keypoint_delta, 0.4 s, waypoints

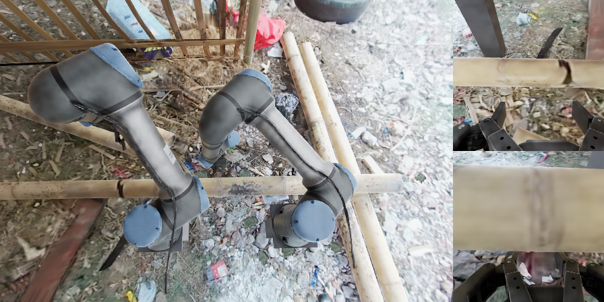R -36 1193 281, 2 58 -81, -100 0 -2, 52. L -439 1010 397, 2 70 -71, -100 0 -2, 88. Camera 1272, 0 93 36, 100 0 0

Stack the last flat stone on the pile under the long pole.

R500502501457501499538501502 L500501502505498498496498497
